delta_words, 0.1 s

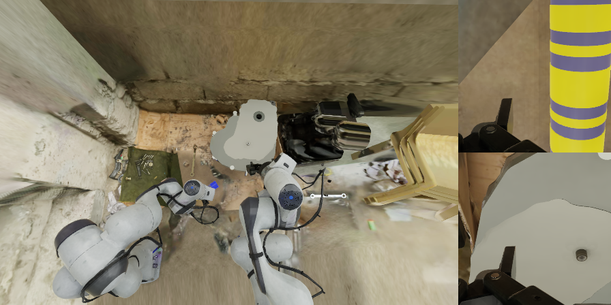R 143 847 191, -6 87 48, -99 1 -14, 88. L -162 1205 81, 0 100 -1, -51 1 86, 88. Camera 1236, 0 96 27, 100 0 0

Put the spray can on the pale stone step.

L down 6 away 5 tipaway 1 ccw 2
